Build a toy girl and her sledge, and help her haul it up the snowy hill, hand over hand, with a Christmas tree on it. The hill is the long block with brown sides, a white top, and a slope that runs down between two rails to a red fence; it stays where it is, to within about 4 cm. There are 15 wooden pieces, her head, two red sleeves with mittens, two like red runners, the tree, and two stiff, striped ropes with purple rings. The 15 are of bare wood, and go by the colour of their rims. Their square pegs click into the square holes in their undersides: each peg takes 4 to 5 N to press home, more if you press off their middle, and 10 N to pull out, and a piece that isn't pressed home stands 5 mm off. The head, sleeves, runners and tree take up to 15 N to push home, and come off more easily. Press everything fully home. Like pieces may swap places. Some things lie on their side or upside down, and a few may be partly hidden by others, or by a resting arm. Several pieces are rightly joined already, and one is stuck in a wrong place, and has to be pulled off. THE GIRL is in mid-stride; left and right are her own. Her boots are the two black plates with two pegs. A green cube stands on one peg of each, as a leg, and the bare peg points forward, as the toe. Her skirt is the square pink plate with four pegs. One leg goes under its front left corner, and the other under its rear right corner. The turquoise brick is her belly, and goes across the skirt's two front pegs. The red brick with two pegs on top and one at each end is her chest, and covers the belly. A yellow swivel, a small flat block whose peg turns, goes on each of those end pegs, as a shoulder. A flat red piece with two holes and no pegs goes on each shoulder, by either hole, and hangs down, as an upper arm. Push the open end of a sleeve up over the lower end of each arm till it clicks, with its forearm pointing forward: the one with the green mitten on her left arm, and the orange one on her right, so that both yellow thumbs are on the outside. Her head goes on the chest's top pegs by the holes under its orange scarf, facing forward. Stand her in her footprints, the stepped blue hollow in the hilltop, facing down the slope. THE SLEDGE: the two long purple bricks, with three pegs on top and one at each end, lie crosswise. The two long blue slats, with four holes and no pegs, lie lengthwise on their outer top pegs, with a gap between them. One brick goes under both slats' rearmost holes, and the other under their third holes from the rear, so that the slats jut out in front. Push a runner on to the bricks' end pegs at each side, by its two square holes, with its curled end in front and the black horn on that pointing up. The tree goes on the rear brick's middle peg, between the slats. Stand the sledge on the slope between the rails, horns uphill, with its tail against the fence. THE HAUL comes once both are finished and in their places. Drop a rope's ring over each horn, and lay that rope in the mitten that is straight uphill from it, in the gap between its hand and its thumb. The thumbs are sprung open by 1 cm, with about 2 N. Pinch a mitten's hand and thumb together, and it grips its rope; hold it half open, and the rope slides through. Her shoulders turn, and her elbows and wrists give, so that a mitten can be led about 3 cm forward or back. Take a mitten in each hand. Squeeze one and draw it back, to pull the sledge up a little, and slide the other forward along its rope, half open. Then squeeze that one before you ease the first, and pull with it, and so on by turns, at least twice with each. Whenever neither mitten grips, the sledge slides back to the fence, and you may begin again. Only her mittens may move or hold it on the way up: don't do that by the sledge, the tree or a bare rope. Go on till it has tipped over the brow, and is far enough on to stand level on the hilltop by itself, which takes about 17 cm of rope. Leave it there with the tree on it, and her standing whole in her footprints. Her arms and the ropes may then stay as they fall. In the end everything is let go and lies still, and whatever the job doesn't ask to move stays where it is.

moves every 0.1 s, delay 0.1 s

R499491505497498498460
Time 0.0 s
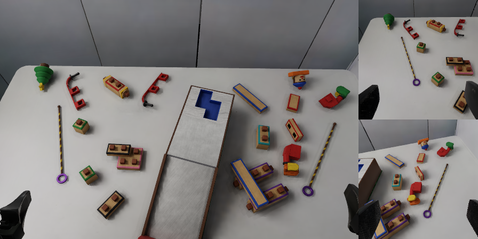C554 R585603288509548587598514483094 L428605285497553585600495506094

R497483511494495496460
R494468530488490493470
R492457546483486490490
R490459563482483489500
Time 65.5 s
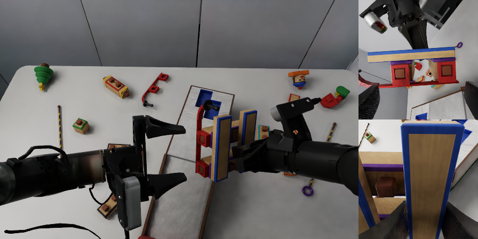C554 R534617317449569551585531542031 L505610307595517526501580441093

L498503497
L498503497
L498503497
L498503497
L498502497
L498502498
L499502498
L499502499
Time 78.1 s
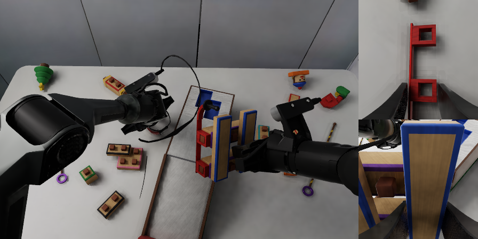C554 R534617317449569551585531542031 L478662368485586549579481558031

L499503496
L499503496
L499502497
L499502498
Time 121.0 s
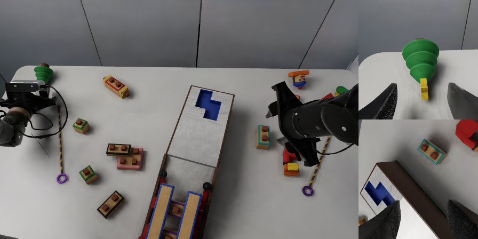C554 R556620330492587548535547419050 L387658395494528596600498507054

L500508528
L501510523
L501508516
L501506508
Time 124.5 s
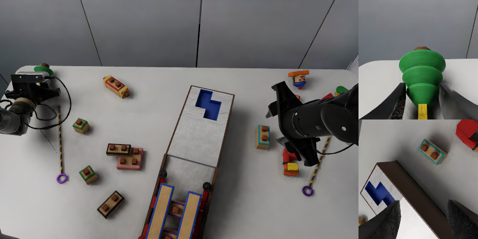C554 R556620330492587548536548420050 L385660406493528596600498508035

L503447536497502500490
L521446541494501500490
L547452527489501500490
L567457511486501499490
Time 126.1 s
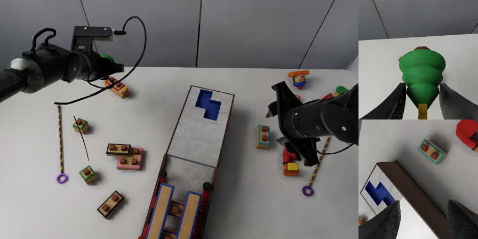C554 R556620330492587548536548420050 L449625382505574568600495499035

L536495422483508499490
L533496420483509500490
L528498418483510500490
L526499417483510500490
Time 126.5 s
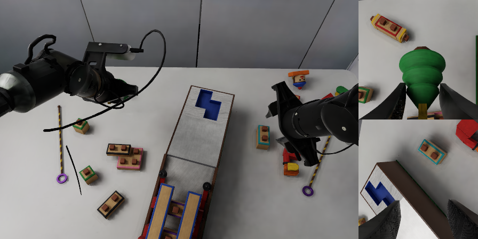C554 R556620330492587548536548420050 L463623354511586550599492491035

L523501416483511500490
L521502415483511501490
L518504414482511501490
L517504413482511502490
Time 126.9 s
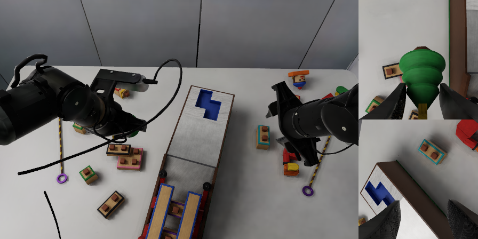C554 R556620330492587548536548420050 L471623328516594531597490480035

L517506414481510503490
L519507414481510504490
L528510421484507506490
L537512428486503507490
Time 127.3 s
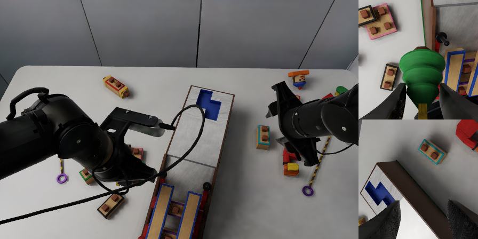C554 R556620330492587548536548420050 L477624304516598513595488471035

L538517435491500508490
L536522441494499508490
L523525456498499506490
L512527471500499504490
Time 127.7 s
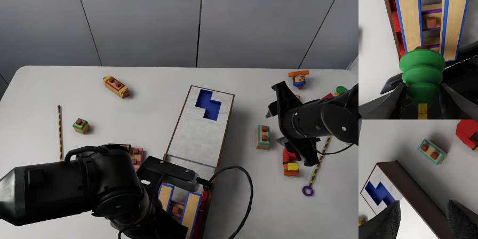C554 R556620330492587548536548420050 L489629279508600499594492468035

L504522486
L498518493
L496511498
L496506502
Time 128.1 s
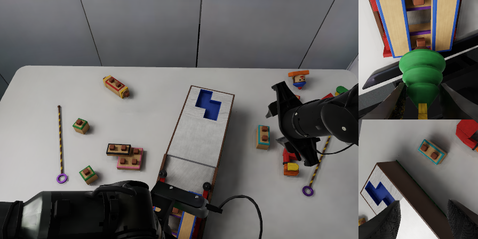C554 R556620330492587548536548420050 L493636271506600498595494470035

L497502502
L498500500501500501490
L498500501
L498500502
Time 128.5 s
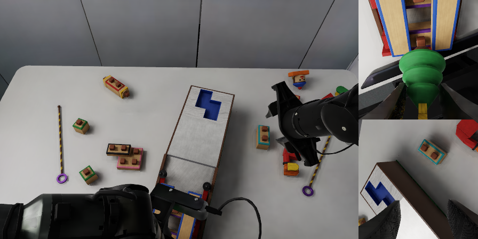C554 R556620330492587548536548420050 L493636270506600498595494470035

L497500502
L497500502
L498500502
L497501502
L497501502
L498500502
L497500502
L497500502
L497501502
L498500502
L497501502
L500502507502502501490
L502504511504503500490
L499507511503503501490
L497510509503502501490
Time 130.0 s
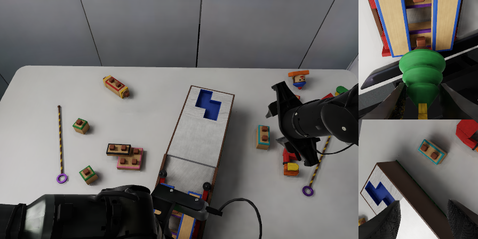C554 R556620330492587548536548420050 L493637270505600498595494470035

L495510507
L495510506
L496509507
L497509507
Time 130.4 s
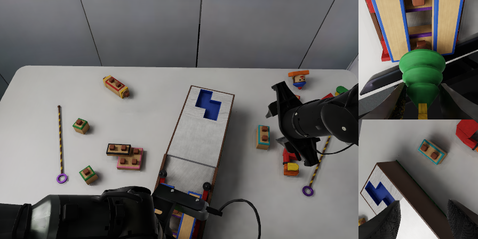C554 R556620330492587548536548420050 L493639271506600499595494469035

L496508506
L496508506
L498503507501501502490
L501499508
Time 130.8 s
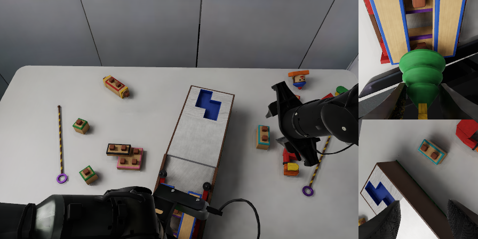C554 R556620330492587548536548420050 L493640272506600499595494469035

L504498510
L507497511
L507497511
L506497509
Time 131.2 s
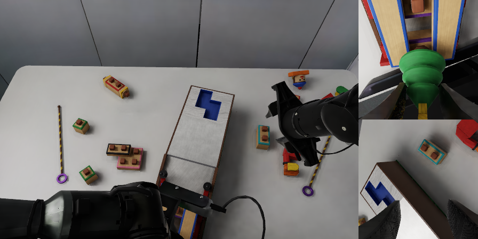C554 R556620330492587548536548420050 L495640273504600499595496469035

L505496508499500502490
L506496508498499503490
L506497508497499504490
L505497508498499504490
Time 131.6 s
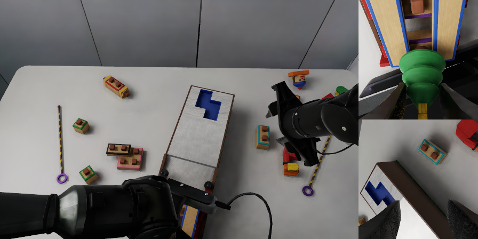C554 R556620330492587548536548420050 L496639273500600496595499470035

L505497508498499504490
L504498507498499505490
L503499507497499505490
L502499507497499505490
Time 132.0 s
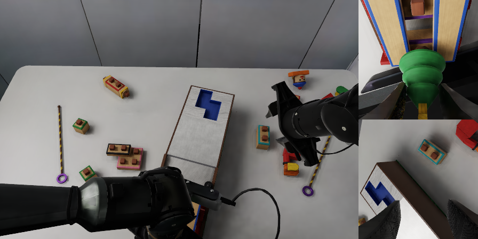C554 R556620330492587548536548420050 L497639274494599492596504472035

L500500504499500502490
L498501501501500499490
L497501499501500499490
L495502498501499501490
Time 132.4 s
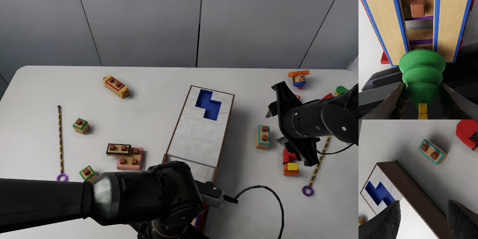C554 R556620330492587548535548420050 L497639274491599490596506473035

L495502499
L496502500
L496501501
L496501501
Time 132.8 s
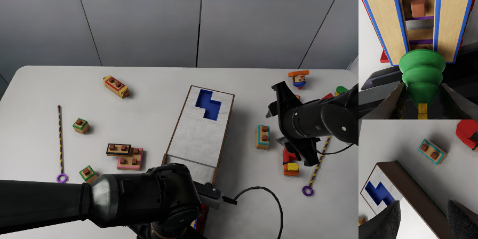C554 R556620330492587548535548420050 L497640274491599490596506474035

L496501501
L496501501
L496501501
L496501501
L497501501
L497500501
L498500501
L498500501
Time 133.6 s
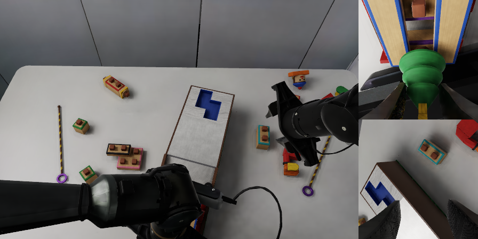C554 R556620330492587548535548420050 L497640274491599490596506474035

L498500500
L498500500
L498500501
L498500501
L498500501
L498500501
L498500501
L498506504501500502490
L498512508502500503490
L498515511502500503490
L496518512503500504490
L495517512502500504490
L495519514503500504490
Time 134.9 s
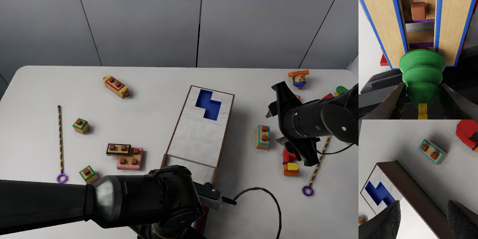C554 R556620330492587548535548420050 L497641274491599491596507473035

L495520514503500504490
L494521515503500505490
L494521515503500505490
L495521515503500504490
L496513509502500503490
L498505503501500502490
L499502501500500501490
L500499498499500500490
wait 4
L501501501500500500514
L501501501500500500512
L501501500500500500508
hold
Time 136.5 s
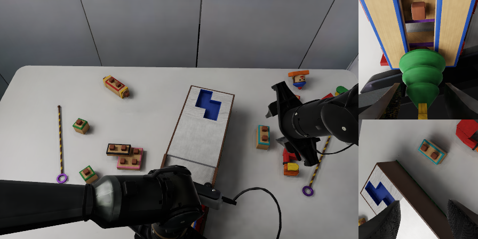C554 R556620330492587548535548420050 L497641274491599491596507473046

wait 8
L501495501
L501489501
L498480509501501497500
L494472517502502495500
L483467531506505489500
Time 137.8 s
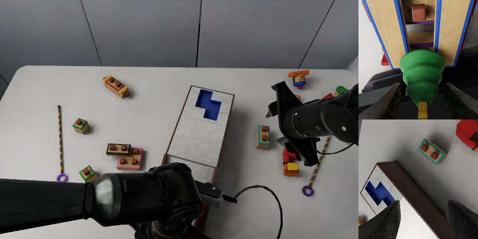C554 R556620330492587548535548420050 L497639276491599491596506474046

L475465541510507485500
L462472551513511487500
L455481556515514490500
L449495557511518499500
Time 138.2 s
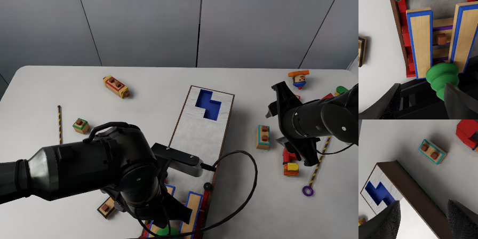C554 R556620330492587548535548420050 L488630289504600499594496467046

L447505556507520506500
L444516550499522512500
L443523546493522515500
L439530539487522516500
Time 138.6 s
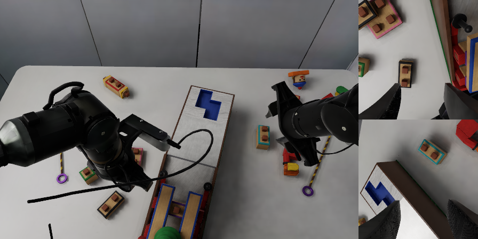C554 R556620330492587548535548420050 L471633307499600502586502449046

L436531536483522515500
L438534528483520511500
L443536524483518507500
L463529516490512504500
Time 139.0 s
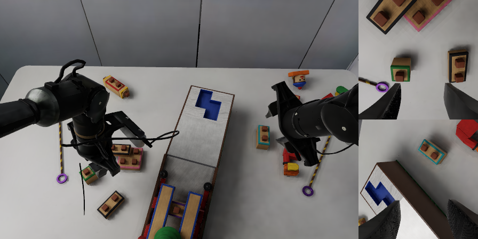C554 R556620330492587548535548420050 L451645318483598486573503431046

L481521513496507501500
L494510510
L499504506
L502498502
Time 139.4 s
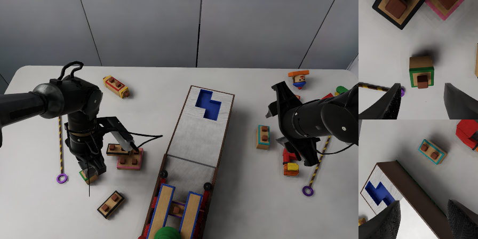C554 R556620330492587548535548420050 L444652321480596480567499426046

L504494500501499499500
L503494500
L503495500
L502495501
L502495501
L502495500
L502495501
L502495501
L502495500
L502495500
L502495501
L502495500
L502495500
L502495501
L501500500
L500505499
L499512497
L498519496
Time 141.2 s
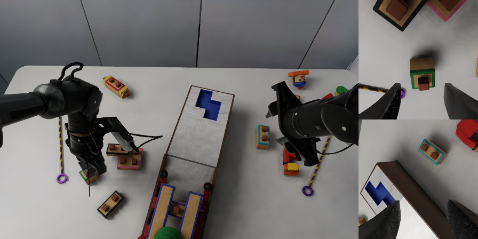C554 R556620330492587548535548420050 L444653321480596481567499426046

L497522495
L497522496
L497516497
L498511498
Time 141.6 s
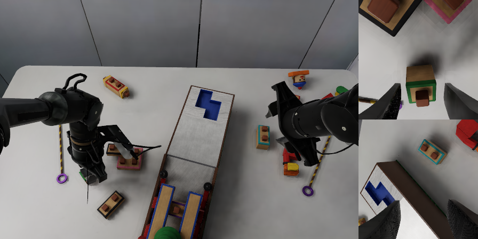C554 R556620330492587548535548420050 L444659320481596481567499426046

L498506499
L499503500
hold
hold
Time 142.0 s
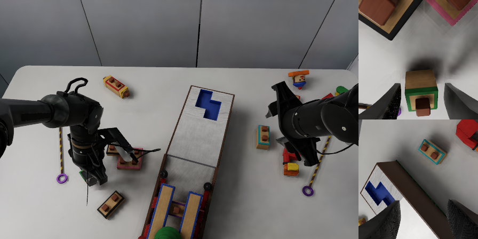C554 R556620330492587548535548420050 L444661319481596481567499426046

hold
L499500500500499500472
L499500500500499500472
L499500499500499500484
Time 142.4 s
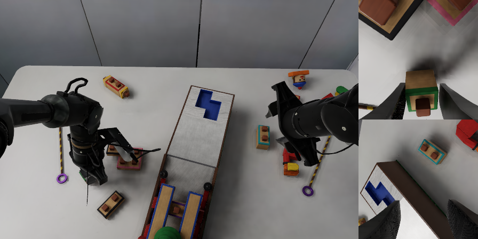C554 R556620330492587548535548420050 L444661319481596481567499426033

L499500499500500500488
L500500499500500500488
L500500499500500500488
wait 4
L500493500
L500486500
L506470496501512498490
L513456492503525497490
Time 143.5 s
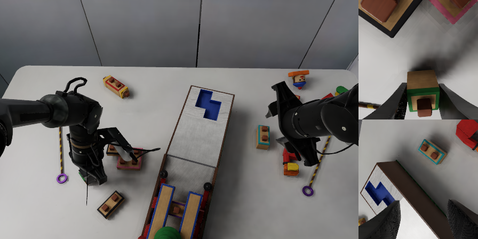C554 R556620330492587548535548420050 L443660319481596481567499426031

L521459488504541495490
L526469483505550495490
L526481479505555495490
L526486480506557496490
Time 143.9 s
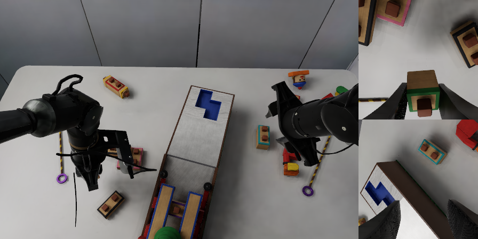C554 R556620330492587548535548420050 L450649315482598493532499405031

L526490482508558496490
L526491482509558496490
L523499483508553497490
L521507485508547498490
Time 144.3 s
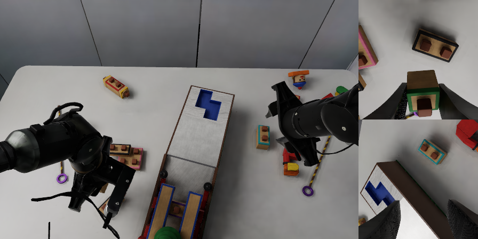C554 R556620330492587548535548420050 L456646307488599509470505405031

L514512492506530498490
L508514498504516498490
L505507502503506498490
L504503502502503499490
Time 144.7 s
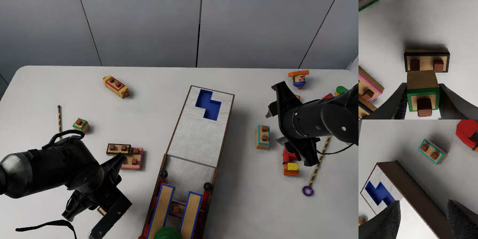C554 R556620330492587548535548420050 L459651303494599516442510419031

L503501502
L502500501
hold
hold
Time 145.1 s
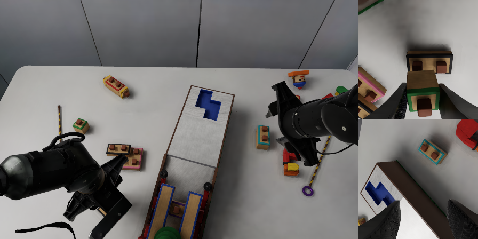C554 R556620330492587548535548420050 L460651303495598517441511420031

L503503501500502500490
L504505501500504500490
L503508501500502500490
L502509501
L501508501
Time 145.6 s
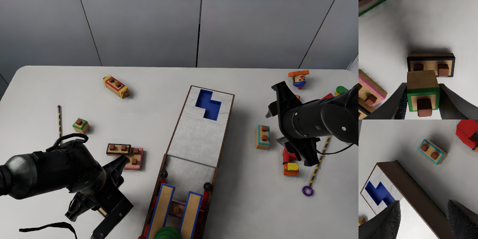C554 R556620330492587548535548420050 L460653304496598517440511421031

L501507500
L501505500
L501504500
L503501501
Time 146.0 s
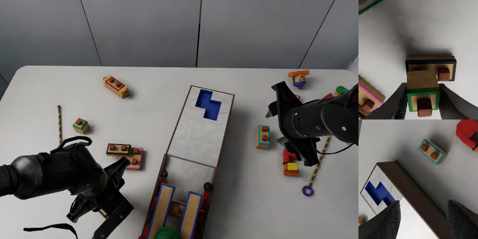C554 R556620330492587548535548420050 L460655303495598517440511421031

L506499503500500500490
L509498503
L512498504
L513498504
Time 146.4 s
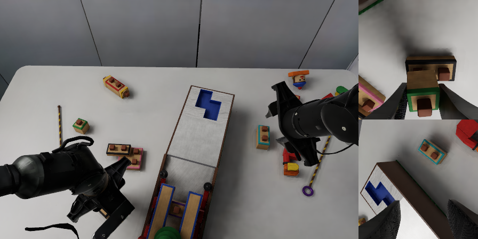C554 R556620330492587548535548420050 L461655304495598517439511421031

L511497504
L508498504499499502490
L506498503499499505490
L505498503499499507490
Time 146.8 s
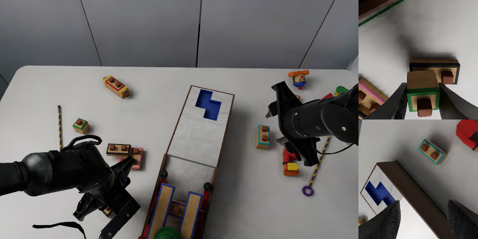C554 R556620330492587548535548420050 L463655304495598517439511421031

L503498502499500508490
L501499501499500508490
L500499501499500508490
L499499500499499508490
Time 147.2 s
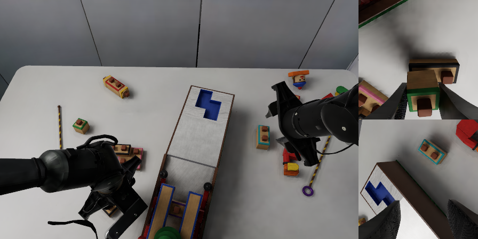C554 R556620330492587548535548420050 L465655305487598516439505421031

L498499500499499509490
L497499501500499505490
L495499501501500502490
L495500500
